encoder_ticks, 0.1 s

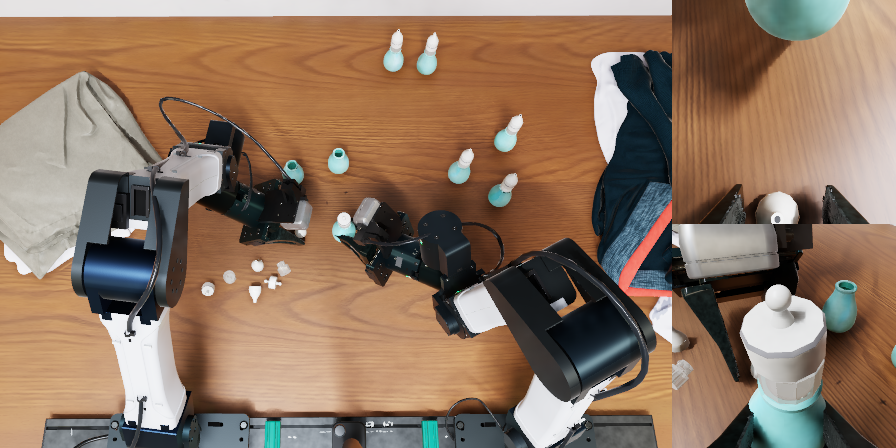R joints 28 108 24 59 -30 -12, 306 7 70, 47 80 -36, 86 -51 -1, 27. L joints -7 124 70 -41 48 96, 324 83 18, -15 -73 -67, -98 19 1, 38. Camera 24 30 908, 33 -1 -94, 0 -100 1
2364,3274,2326,2722,1711,1916,27,1971,3460,2842,1577,2598,3142,38

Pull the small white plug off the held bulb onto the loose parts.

2364,3274,2325,2722,1711,1916,16,1985,3401,2878,1471,2616,3165,38
